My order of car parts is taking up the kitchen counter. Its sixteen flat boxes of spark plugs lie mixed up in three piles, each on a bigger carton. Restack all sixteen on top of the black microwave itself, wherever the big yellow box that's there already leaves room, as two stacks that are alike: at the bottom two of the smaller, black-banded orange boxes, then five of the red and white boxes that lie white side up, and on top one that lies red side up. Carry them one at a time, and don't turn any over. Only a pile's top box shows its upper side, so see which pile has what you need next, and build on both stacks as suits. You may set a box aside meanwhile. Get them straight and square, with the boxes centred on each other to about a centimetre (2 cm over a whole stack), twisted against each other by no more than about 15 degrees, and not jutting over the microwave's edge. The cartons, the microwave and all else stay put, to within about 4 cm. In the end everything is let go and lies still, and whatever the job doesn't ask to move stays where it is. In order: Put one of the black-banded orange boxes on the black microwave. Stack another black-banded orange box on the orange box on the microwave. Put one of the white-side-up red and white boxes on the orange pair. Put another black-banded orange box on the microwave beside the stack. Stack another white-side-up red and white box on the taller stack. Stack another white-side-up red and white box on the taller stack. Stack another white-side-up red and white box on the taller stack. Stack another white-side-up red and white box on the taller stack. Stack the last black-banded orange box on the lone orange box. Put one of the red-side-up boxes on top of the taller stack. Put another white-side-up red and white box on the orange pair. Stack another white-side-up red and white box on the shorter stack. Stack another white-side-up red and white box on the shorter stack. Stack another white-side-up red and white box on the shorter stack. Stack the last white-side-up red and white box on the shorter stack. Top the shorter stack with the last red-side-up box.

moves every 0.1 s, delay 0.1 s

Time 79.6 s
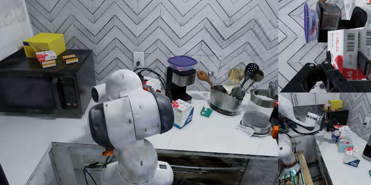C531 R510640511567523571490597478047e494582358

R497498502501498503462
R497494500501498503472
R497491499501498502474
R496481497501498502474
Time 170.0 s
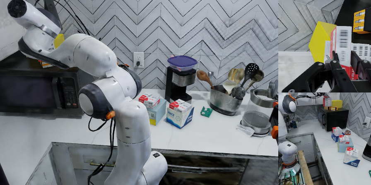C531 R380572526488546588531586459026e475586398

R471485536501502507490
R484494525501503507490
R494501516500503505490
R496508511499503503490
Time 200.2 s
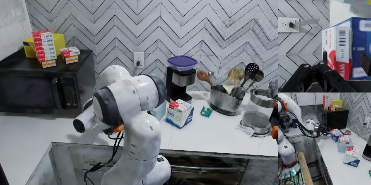C531 R464675513536526589498596473057e492580381

R503495521502502499460
R503495514502502499460
R503494508501502499460
R503493505501501499462
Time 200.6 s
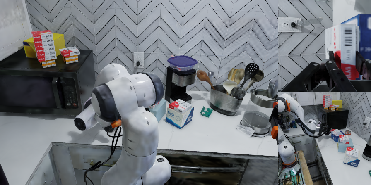C531 R464674518537525590497597475033e491581385

R503488503501501499471
R504485502501501499471
R504475500501501499472
R504466498
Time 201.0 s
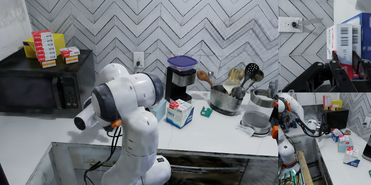C531 R464673518537524590497597476027e491580384

R504456495
R504450492499501498475
R505458493499501498475
R505470495499501498475
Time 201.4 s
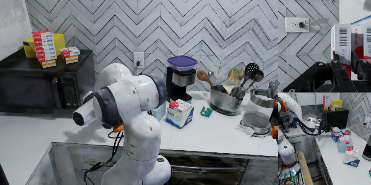C531 R464664518537523590497597476024e493580379

R506482497
R506491498
R506494498
R506494498
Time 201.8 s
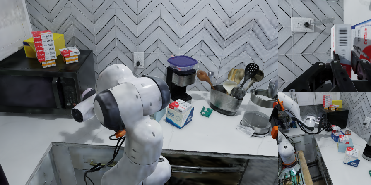C531 R464659517537523590497597477024e495580375

R505494499
R503494499
R501495499
R500498499
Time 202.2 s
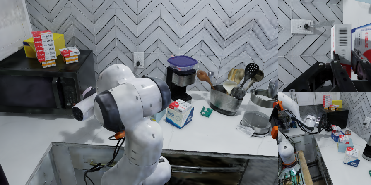C531 R465658517538523589498597475024e495580374

hold
hold
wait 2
R497483501499497500490
R494464503498494500490
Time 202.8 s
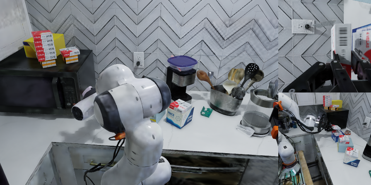C531 R465658516538523590498597475024e495580373

R488436507496489500490
R485414511496486500490
R479404515495484499490
R474403517495483499490
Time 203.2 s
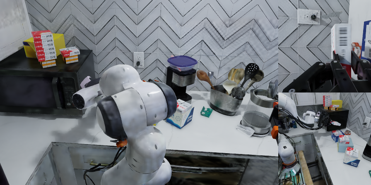C531 R460642518528528592501596470024e498580366

R464410522495482498490
R456418528494482498490
R446429536494482498490
R437437542493482498490
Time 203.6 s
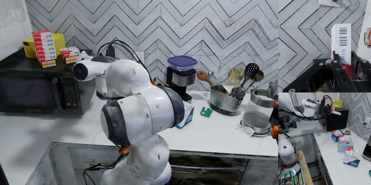C531 R451612521512532594508594467024e501581363

R427449550492482498490
R420458556492482497490
R412469561492482497490
R408477564493482497490
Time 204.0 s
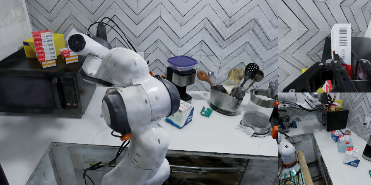C531 R433594530495539592515591462024e499580374

R408489564494485497490
R410497563495487497490
R422507555496492497490
R434512547497496497490
